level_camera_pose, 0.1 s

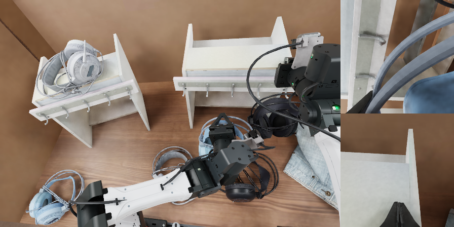R 265 434 429, 6 32 95, 100 -1 -6, 0. L 78 542 310, 17 19 97, 22 95 -23, 45. Camera 859, -14 82 55, 99 17 0
R566608357506532595600499494000 L520635328517519597522595477045

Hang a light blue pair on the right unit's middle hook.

R566616358506540591600500493000 L520633331510516598520596482000
